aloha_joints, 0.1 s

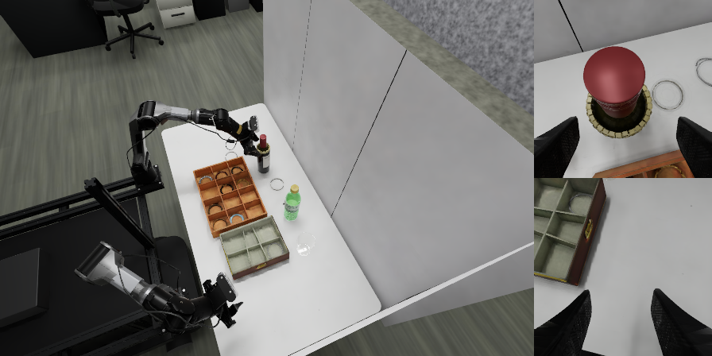R joints -51 57 -43 34 66 -76, 213 -376 206, 58 16 -79, 26 -97 -1, 50. L joints -17 106 -87 3 37 -2, 487 180 187, 56 -14 -82, -24 -97 0, 82. Camera 246 -579 1133, 20 52 -83, 93 -36 0
[-0.298, 1.849, -1.527, 0.050, 0.653, -0.040, 0.82, -0.885, 1.002, -0.743, 0.599, 1.147, -1.335, 0.50]

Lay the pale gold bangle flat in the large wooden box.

[-0.282, 1.892, -1.578, 0.046, 0.641, -0.027, 0.82, -0.885, 1.002, -0.743, 0.599, 1.147, -1.335, 0.51]
